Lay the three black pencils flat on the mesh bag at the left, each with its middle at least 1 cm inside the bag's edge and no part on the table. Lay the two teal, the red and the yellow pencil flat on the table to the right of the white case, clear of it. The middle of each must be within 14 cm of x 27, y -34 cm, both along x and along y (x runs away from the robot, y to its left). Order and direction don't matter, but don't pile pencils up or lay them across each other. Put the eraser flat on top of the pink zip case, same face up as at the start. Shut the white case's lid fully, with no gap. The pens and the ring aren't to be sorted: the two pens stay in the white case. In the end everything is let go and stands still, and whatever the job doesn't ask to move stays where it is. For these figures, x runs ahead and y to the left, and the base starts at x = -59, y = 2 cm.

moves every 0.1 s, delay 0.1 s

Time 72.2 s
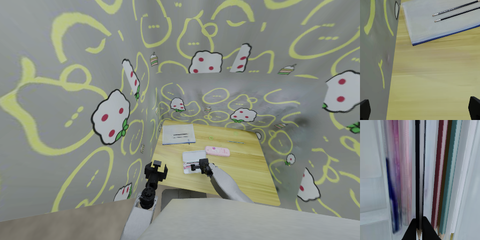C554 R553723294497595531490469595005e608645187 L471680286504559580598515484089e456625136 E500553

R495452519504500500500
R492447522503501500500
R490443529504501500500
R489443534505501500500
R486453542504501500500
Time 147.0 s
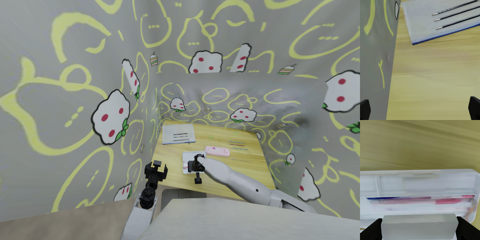C554 R537704285498600499400498501065e627638223 L471680286504559580598515484089e456625136 E500553

R551482535501512498500
R549483530501512498500
R546485528500511499500
R546486528500511500500
R549494529500512499500
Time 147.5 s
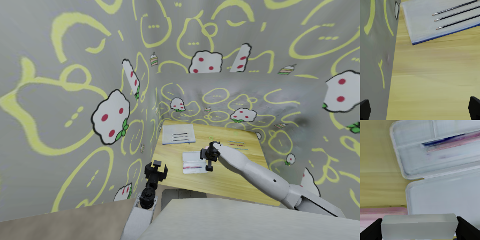C554 R560696302499600500403499522065e638630227 L471680286504559580598515484089e456625136 E500553

R552503529500512498500e519483506
R550514526500512499500e515486504
R549517525500512499500
R547518523500512499500
R541518520500511499500
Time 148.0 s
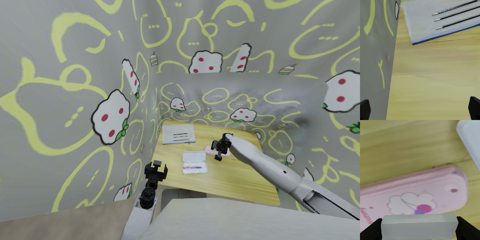C554 R582700316500600501409500541065e644624229 L471680286504559580598515484089e456625136 E500553

R528521513500508500500
R517524509500504500500
R507523503
R499520500
R495514499
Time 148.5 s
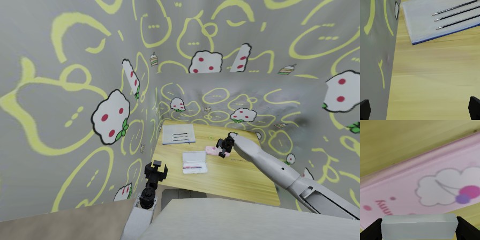C554 R595711322502600501414501551065e644625230 L471680286504559580598515484089e456625136 E500553

R497510500
R499506501
R500504500
R499501501
hold
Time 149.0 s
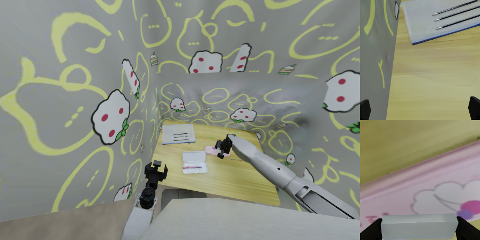C554 R594715322501600501414501551065e642626230 L471680286504559580598515484089e456625136 E500553

hold
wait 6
R499500500500500500517
R499500500500500500517
R500500500500500500511
hold
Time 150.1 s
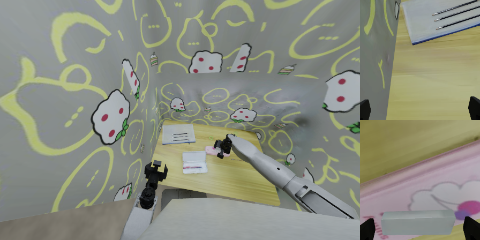C554 R593715322501600501413500550080e642626230 L471680286504559580598515484089e456625136 E500553

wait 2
R500491500500502500500
R500482500499503501500
R499467499499505502500
R502457500499507502500
R486462497498515504500
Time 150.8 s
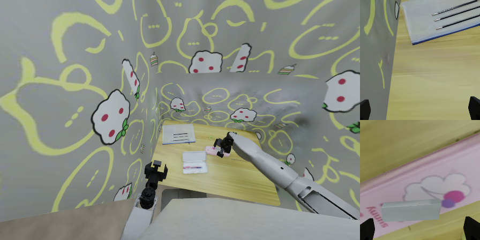C554 R591706322498600499416499554080e642626229 L471680286504559580598515484089e456625136 E500553

R466474491496521507500
R447491485494523509500
R435503481494523511500
R435506483494523511500
R439504484494524510500
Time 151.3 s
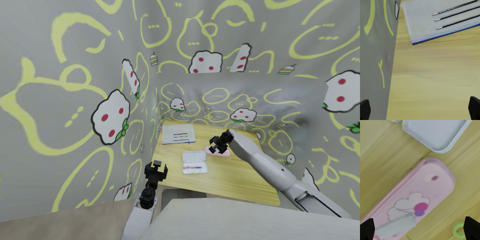C554 R570697317483598496447495585080e634632226 L471680286504559580598515484089e456625136 E500553

R441502486494524509500
R439501486494524510500
R445502486495521509500
R452502487496517508500
R466502491497513506500
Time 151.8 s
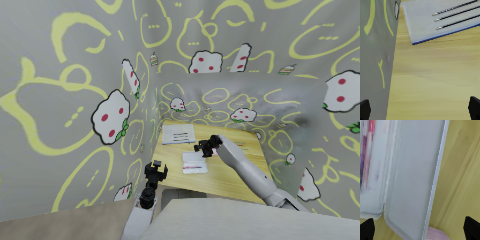C554 R544698311468595497484498599080e618642220 L471680286504559580598515484089e456625136 E500553

R476501494498510505500
R486500496498507503500
R491500497498505501500
R496500499
R498500499
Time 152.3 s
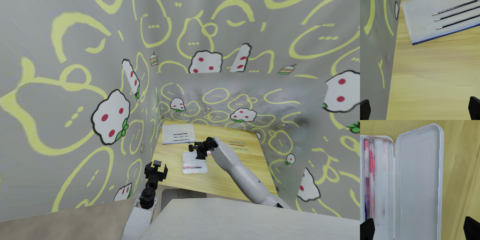C554 R537698309464593498495500600080e611646216 L471680286504559580598515484089e456625136 E500553

hold
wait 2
R501515500496500500500
R501530500493501500500
R500527501494501500500
R497523500
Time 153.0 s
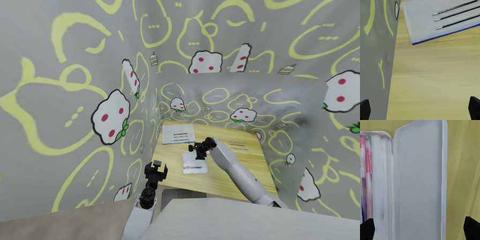C554 R539707309465593493497507600080e609646217 L471680286504559580598515484089e456625136 E500553

R496526500
R498523498
R499516495
R499505495
R499502494
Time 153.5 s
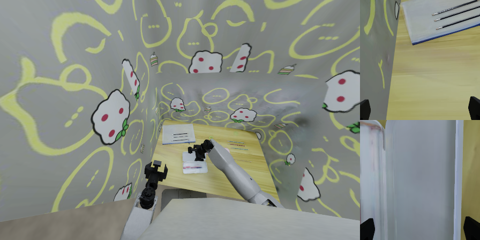C554 R538715309465593493497506600080e606647217 L471680286504559580598515484089e456625136 E500553

R499499492
R499496491
R499493491
R501491492
R502490491
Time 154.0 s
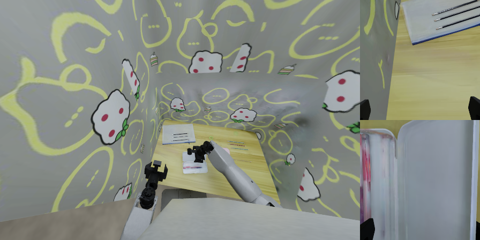C554 R536713306463593493496506600080e607647214 L471680286504559580598515484089e456625136 E500553

R502489490
R502487488
R502487487
R503489486503500500500
R503492486506500500500
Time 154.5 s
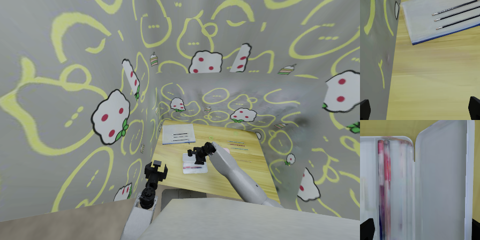C554 R536706301463593494496504600080e610646209 L471680286504559580598515484089e456625136 E500553

R502496482508500500500
R502500481507499500500
R501501482505499500500
R502502487504500500500
R503502491505500500500
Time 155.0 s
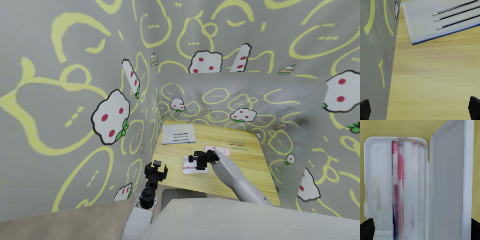C554 R537705294462593505497493600080e614644199 L471680286504559580598515484089e456625136 E500553

R502501492505499500500
R502502491504499499500
R501503491503500500500
R501502492503500500500
R500502494
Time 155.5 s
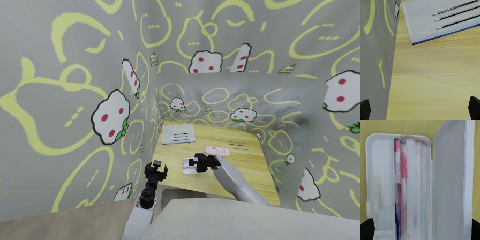C554 R537706291462592513497485599080e615643193 L471680286504559580598515484089e456625136 E500553

R501501497
hold
hold
R500498505503499500460
R499497510506498500460
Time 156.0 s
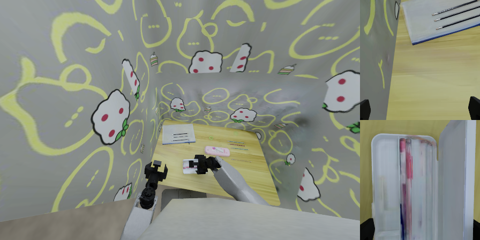C554 R537706290462592514496483599066e616643191 L471680286504559580598515484089e456625136 E500553

R499498504506499500471
R500499497506499500492
R500504488504499500500
R501510483
R500514483
